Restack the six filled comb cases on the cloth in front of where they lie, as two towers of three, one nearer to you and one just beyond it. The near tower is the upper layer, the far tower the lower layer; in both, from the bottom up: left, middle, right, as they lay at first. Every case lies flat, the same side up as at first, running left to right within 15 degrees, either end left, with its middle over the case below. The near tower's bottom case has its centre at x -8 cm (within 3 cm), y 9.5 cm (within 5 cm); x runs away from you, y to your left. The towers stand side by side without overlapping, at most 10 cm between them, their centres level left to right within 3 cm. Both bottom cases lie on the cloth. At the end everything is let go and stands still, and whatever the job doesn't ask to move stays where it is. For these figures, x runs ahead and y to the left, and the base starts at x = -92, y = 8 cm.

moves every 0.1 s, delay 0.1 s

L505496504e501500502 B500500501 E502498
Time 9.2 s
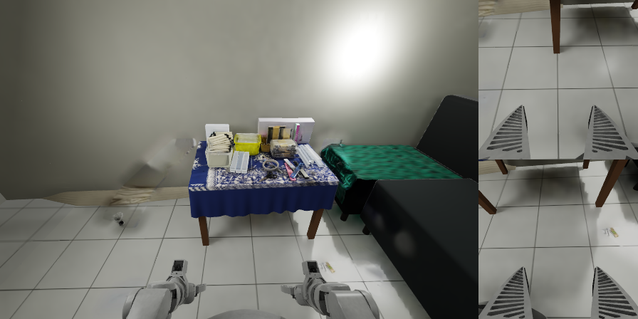C532 R559719347496587548600503502119e552612231 L449719348499587549600500501119e439612232 E500533

L519485516503500500500e505501507
L540468533506501499500e509502513
L557452544509502499500e514503520
L569437549511502499500e517502525
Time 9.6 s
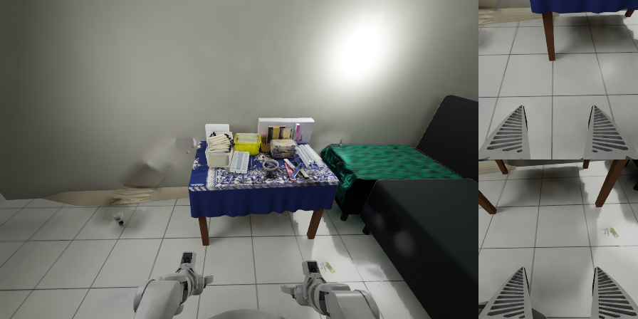C532 R559719347496587548600503502119e552612231 L463708359500584554600500500119e442613237 E500533

L578425547512502499500e520501528
L580416542512503499500e522500530
L579412533512504499500e522498530
L574412523511504499500e521497528
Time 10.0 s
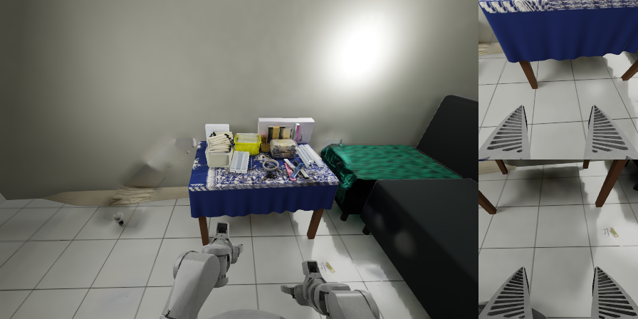C532 R559719347496587548600503502119e552612231 L495677374503574567600500495119e450613247 E500533

L565418513510504499500e519496525
L553428507509504499500e516495520
L538444502507503499500e512496514
L523465500505502499500e507497509
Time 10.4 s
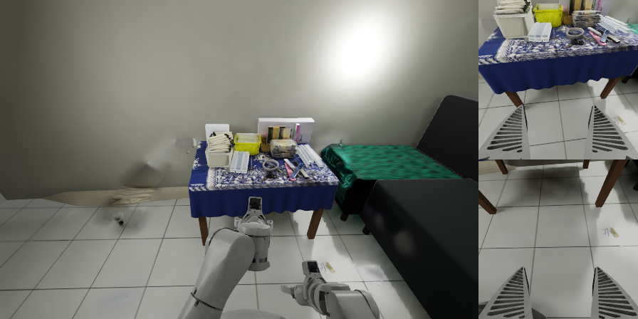C532 R559719347496587548600503502119e552612231 L517649377507566575600500490119e456611255 E500533

L510485500e503499503
L502496501
L500498501
hold
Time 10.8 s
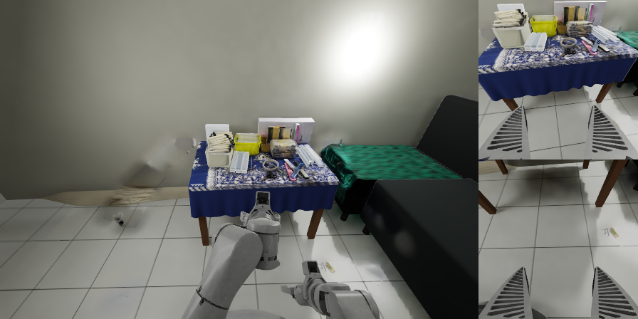C532 R559719347496587548600503502119e552612232 L519645377508564576599500489119e457611257 E500533

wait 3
B505501500
B509503500
B514504500
B518505500
B520506500
B521506500
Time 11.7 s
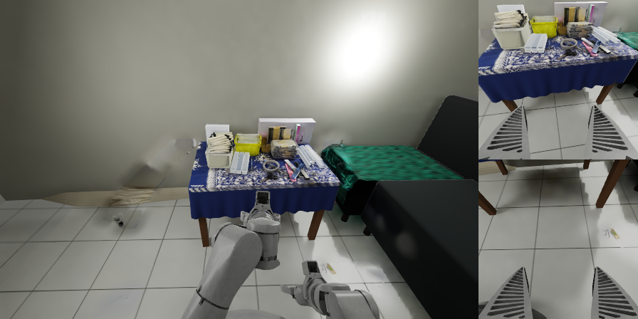C532 R559719349496587548600503502119e552612232 L519645379508564576599500489119e457611258 E500533

B521507500
B521507500
B521507500
B520507500
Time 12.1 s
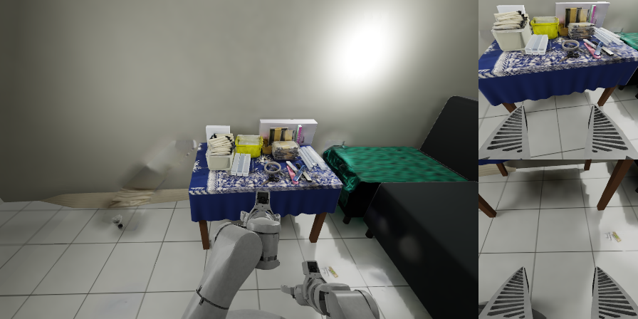C532 R560715348497587549600503501119e551608232 L520641378509564576599500488119e457607258 E500533

B520506500
B520506500
B521506500
B521507500
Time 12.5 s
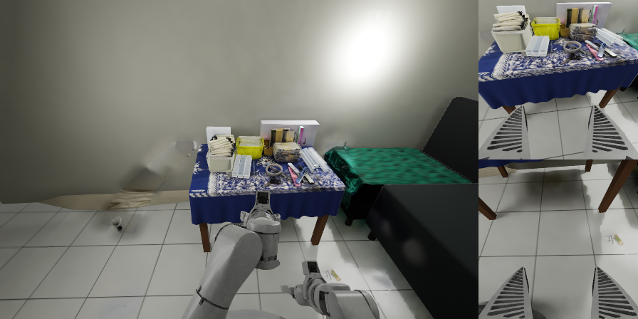C532 R560715349496587548600503502119e552608232 L520641379509564576599500489119e457607258 E500533

B521507500
B521507500
B521507500
B521507500
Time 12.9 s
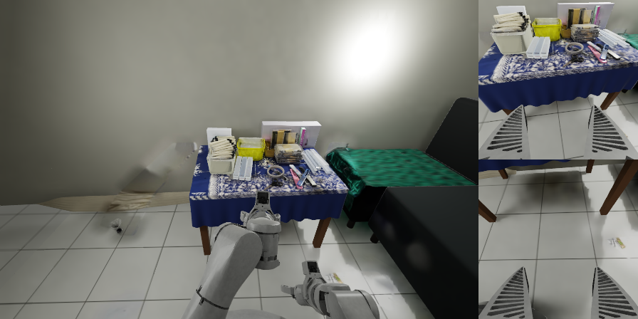C532 R560717349496587548600503502119e552610233 L520644379509564576599500489119e457609259 E500533

B521507500
B521506500
B521506500
B520506500
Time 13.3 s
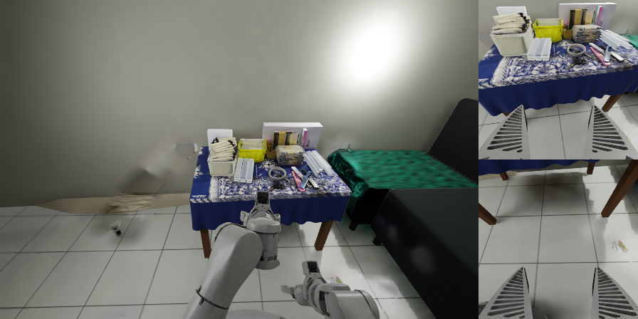C532 R555716348496587548600503502119e547609232 L515643378508564576599500489119e453608257 E500533

B520507500
B520507500
B521507500
B521507500
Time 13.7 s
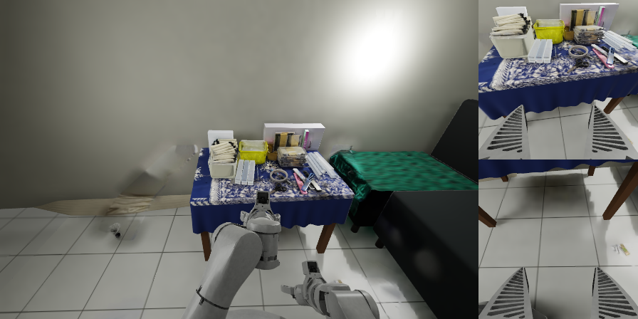C532 R558717346496587548600503502119e550610230 L518644376508564576599500489119e455609256 E500533

B521506500
B521506500
B521506500
B521507500
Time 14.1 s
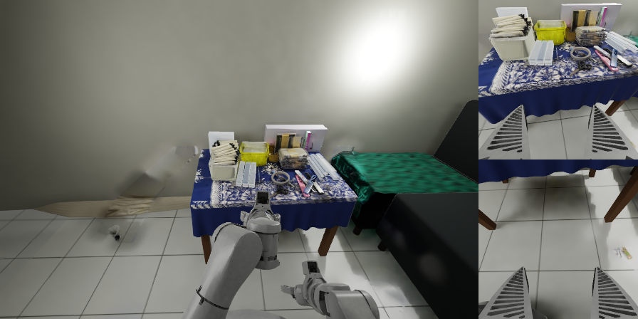C532 R563715350496587548600503503119e556607234 L523641380508564576599500490119e461607259 E500533

B521507500
B521507500
B520507500
B520507500
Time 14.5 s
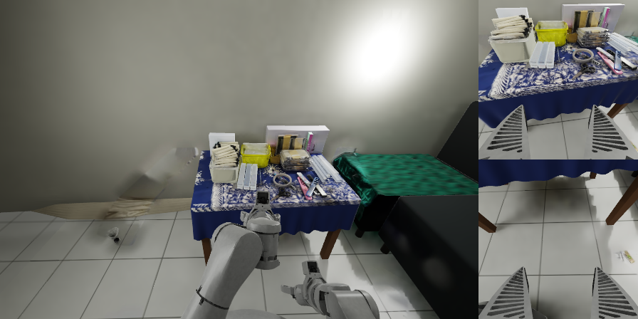C532 R558717347496587549600503502119e551609231 L519643377509564576599500489119e456609256 E500533

B520507500
B521506500
B521506500
B521506500
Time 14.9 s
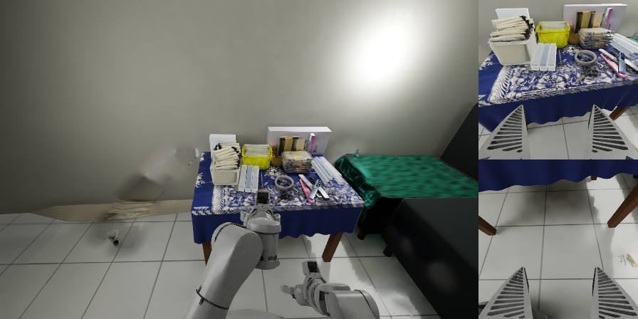C532 R564715353496587548600503502119e557607236 L524641383508564576599500489119e462607262 E500533

B521507500
B521507500
B521507500
B521507500
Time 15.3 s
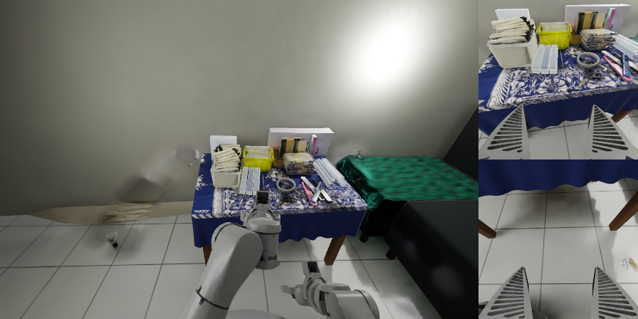C532 R560711350496587548600503502119e553603233 L520637380508564576599500489119e458603259 E500533

B521506500
B520506500
B520506500
B520507500
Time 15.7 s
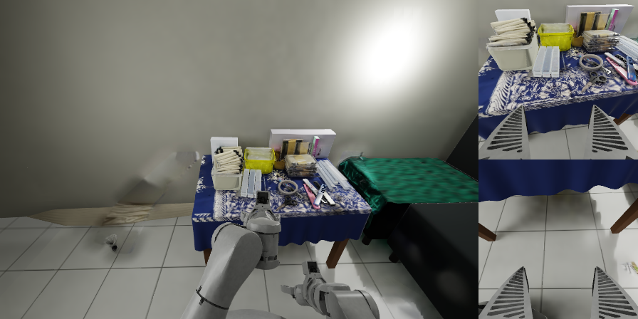C532 R558716349496587548600503502119e551608233 L518642379508564576599500489119e456608258 E500533

B521507500
B521507500
B521507500
B521507500
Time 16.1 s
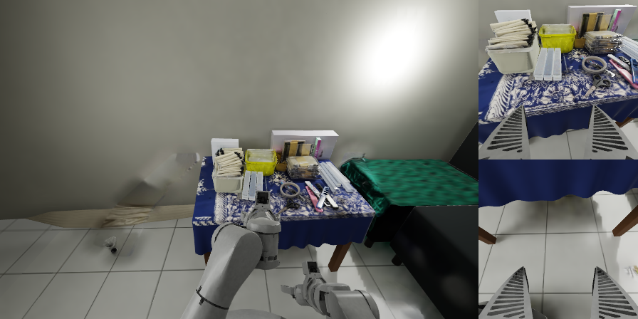C533 R560715343497587549600503501119e552607226 L520641373509564576599500488119e457607253 E500533

B521507500
B521506500
B521506500
B521506500
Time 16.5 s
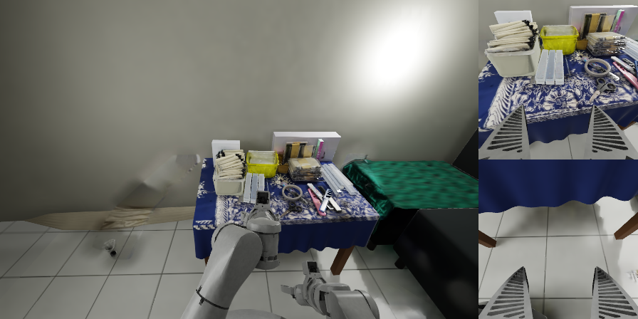C532 R559714342497587549600503502119e551607226 L519641373509564576599500489119e456606252 E500533

B520507500
B520507500
B520507500
B521507500
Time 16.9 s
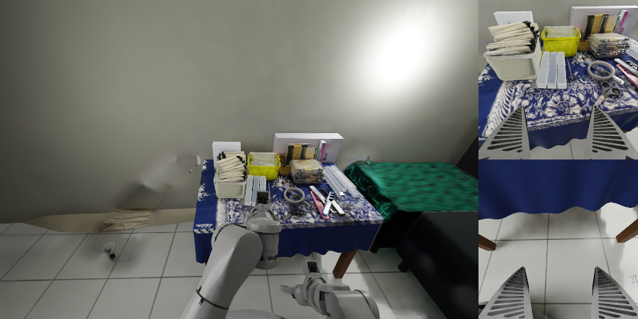C533 R561719347496587548600503502119e554611231 L521645377509564576599500489119e459611257 E500533

B521506500
B521506500
B521506500
B521507500
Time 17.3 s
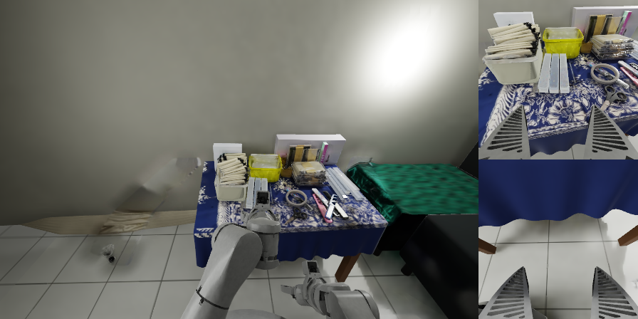C533 R557719349497587549600503502119e549612232 L518646379509564576599500489119e455611259 E500533

B521507500
B521507500
B521507500
B521507500
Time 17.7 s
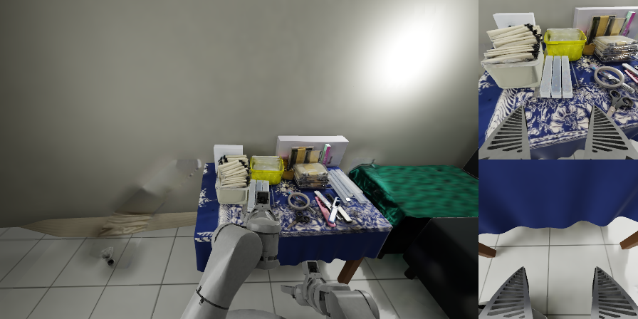C532 R558715351496587548600503503119e551608235 L518642381508564576599500490119e456607260 E500533

B520506500
B516505500
B511504500
B506503500
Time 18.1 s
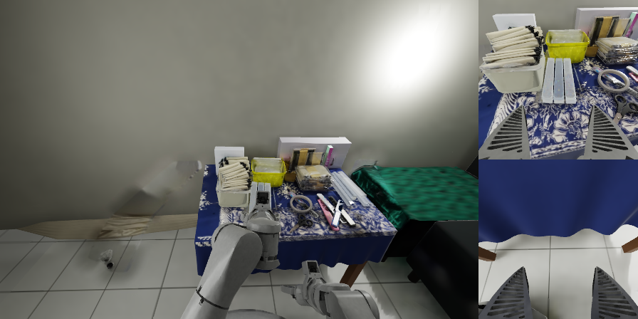C532 R560713343496587548600503503119e553606226 L520640373508564576599500490119e458605251 E500533

hold
hold
hold
L501501503500500500460
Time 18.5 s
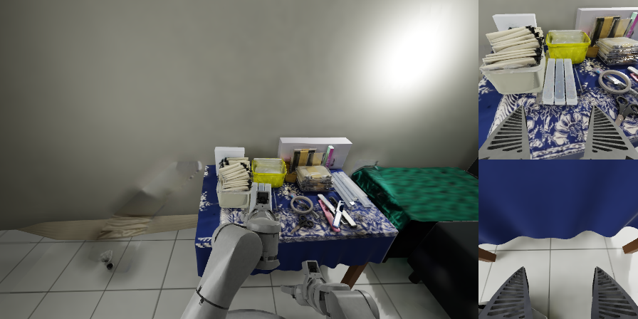C533 R561714345495587548600503504119e556607229 L521640374507564576600500491119e461606253 E500533

L501501505500500500460
L501502510500500500460
L502503514500500500460
L503504519500500501460
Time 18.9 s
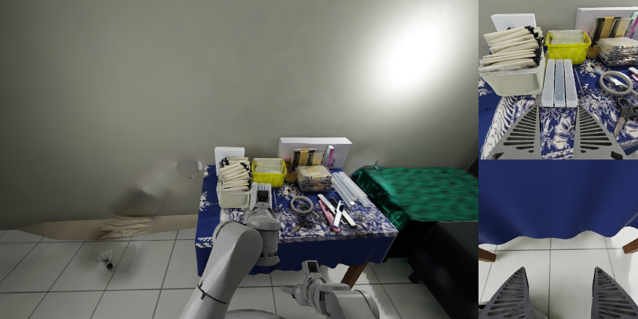C533 R561714345495587548600503504119e556607229 L521641378507564576600500491042e461605255 E500533

L503505521500500501466
L502505522500500500481e504495515
L502505522500500500495
L504505519500501500505
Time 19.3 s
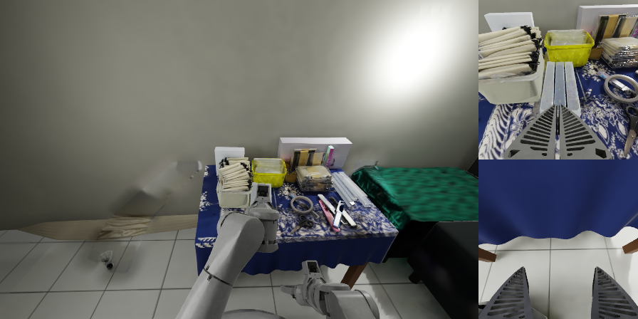C533 R561714345495587548600503504119e556607229 L522644386507565576600500491004e462603261 E500533

L503505518
L500506513
L499506509
L499507505
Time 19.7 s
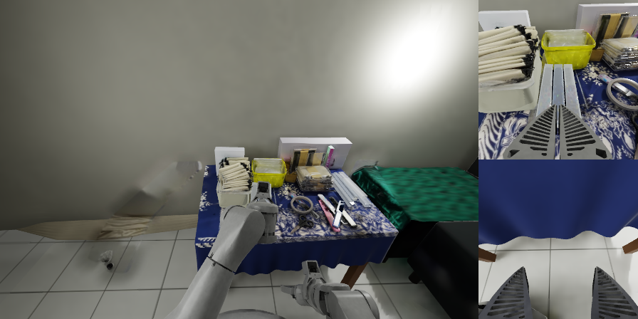C533 R561714345495587548600503504119e556607229 L523646391508565576599500490004e462602265 E500533

L498508502
L498508501
L499508500
L502505499
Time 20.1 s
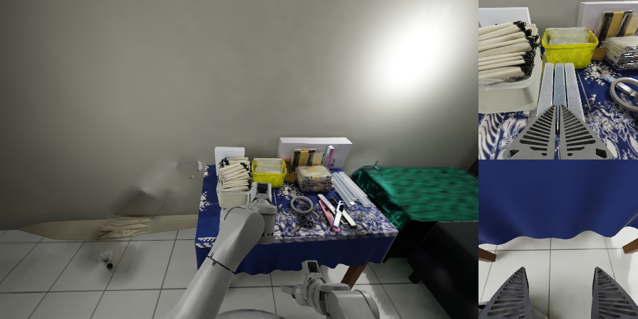C533 R561714345495587548600503504119e556607229 L522647392507564576600500491004e461602266 E500533

L504504498
L506505497
L508505496
L508504496
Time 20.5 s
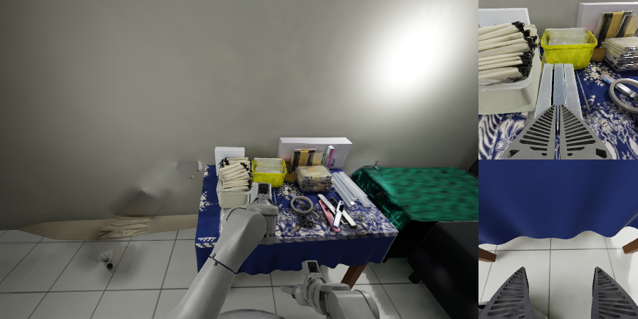C533 R561714345495587548600503504119e556607229 L524647393507564577600500491004e462601266 E500533

L507504496
L504504497
L502504497
L501501497
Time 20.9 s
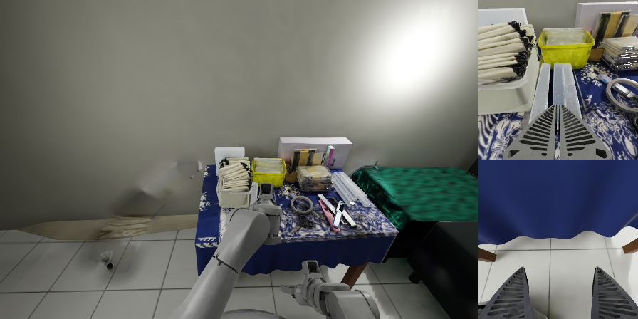C532 R561713346496587548600503503119e555606230 L526646394508564577599500489004e462600269 E500533

L501497497
L499494498
L497491499
L486494501501499503529
L478498502501499505529
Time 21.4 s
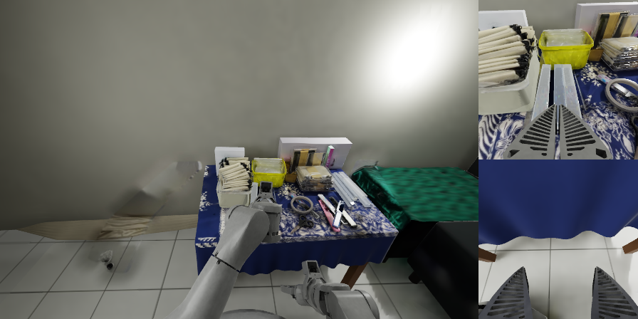C532 R561713346496587548600503503119e555606230 L524644393507564576599502489017e462600269 E500533

L476500502500499505516
L478500502500499504500
L486499502
L493500502
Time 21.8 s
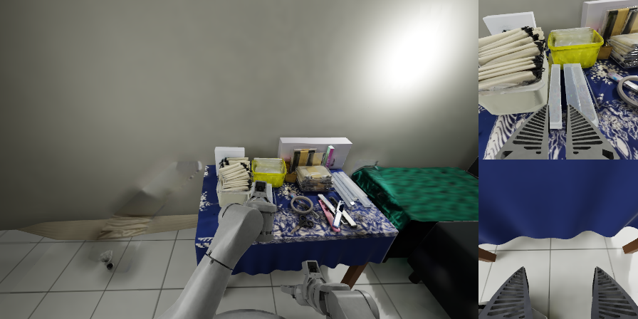C532 R561713346496587548600503503119e555606230 L518644394504564576599507489032e460601269 E500533

L497500501
L497500501
L497500501
L498499501
hold
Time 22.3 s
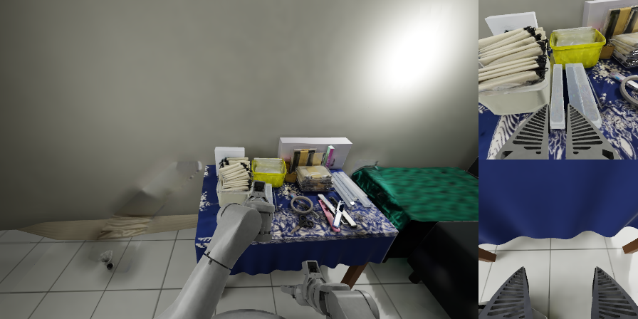C532 R561713346496587548600503503119e555606230 L517644394503564576599507490032e459601269 E500533

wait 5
L500500500
L499500501
L499502502
L499505502
L499509502
L500512501
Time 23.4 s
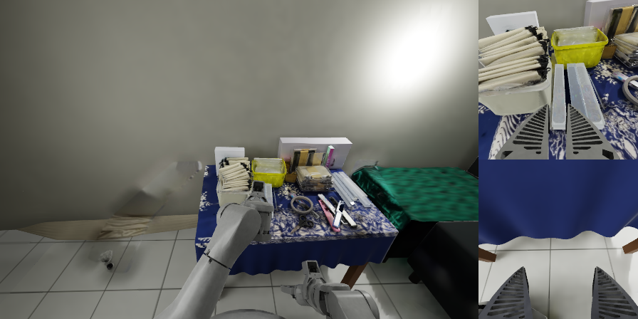C532 R561713346496587548600503503119e555606230 L516646395503564576599507490032e459601269 E500533

L501511500
L502509499
L501508498
L501508497
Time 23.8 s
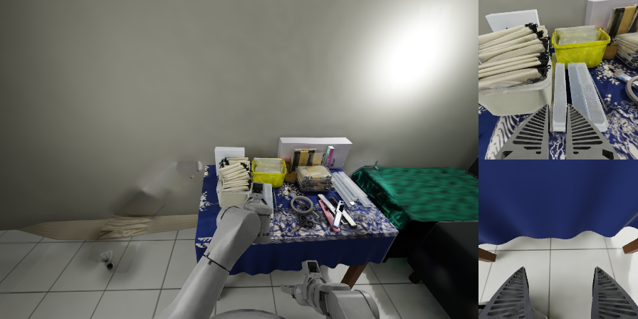C532 R561713346496587549600503503119e555606230 L516647396503563577599507491032e458601269 E500533

L501507496499501501494
L501507496499501501494
L500507496499501501488
L499507497499501501488
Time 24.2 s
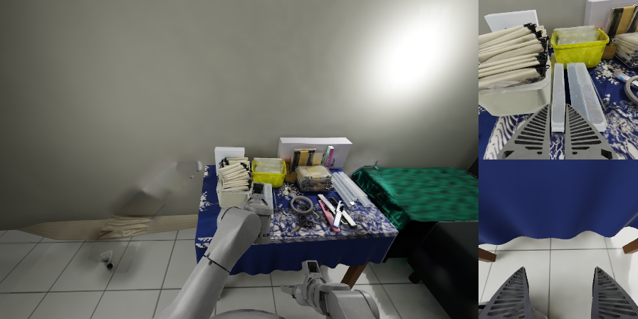C532 R561713346496587549600503503119e555606230 L517647396503563577599507490024e458601269 E500533

L499507497499501501488
L499507497499500501488
L499507497499500501494
L499507497499500500494
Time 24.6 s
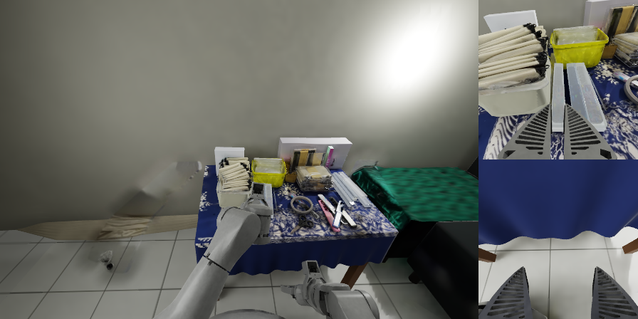C533 R561714345495587548600503504119e556607229 L515648394502563578599507492023e458602267 E500533

L499504496499500500494
L499500495499501501504
L499495493
L499490494
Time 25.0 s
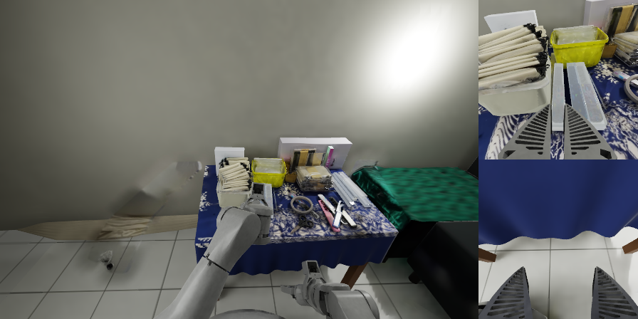C533 R561714345495587548600503504119e556607229 L515647393502563577599509491023e458602266 E500533

L500490492499502499500
L501493490499505498500
L498498487499511498500
L495502484499515497500
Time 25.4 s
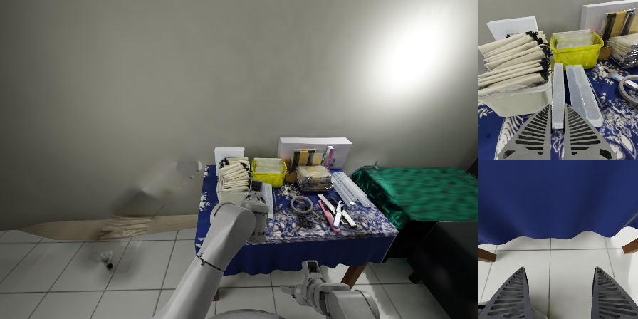C533 R561714345495587548600503504119e556607229 L515643390509564577598506483023e452602265 E500533

L489503481499520498500
L488504479498523498500
L484503479498526499500
L483502479499527500500e416456513
